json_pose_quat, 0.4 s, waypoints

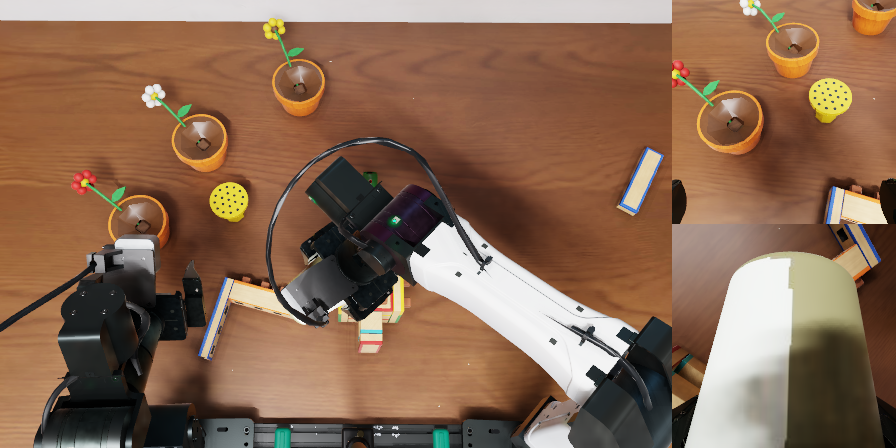R 210 40 158, -6 37 -93, 76 62 20, 74. L 208 260 217, 81 5 -59, 3 -100 -4, 90. Camera 24 31 901, 34 0 -94, 0 -100 0
{"right": {"position": [0.210, 0.040, 0.158], "rotation": [0.106, -0.403, -0.895, -0.160], "gripper": 0.074}, "left": {"position": [0.208, 0.260, 0.217], "rotation": [0.027, -0.892, -0.005, -0.452], "gripper": 0.090}}

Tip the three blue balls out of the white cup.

{"right": {"position": [0.230, 0.040, 0.208], "rotation": [-0.038, -0.421, -0.902, -0.088], "gripper": 0.033}, "left": {"position": [0.208, 0.254, 0.227], "rotation": [0.002, -0.886, -0.005, -0.464]}}
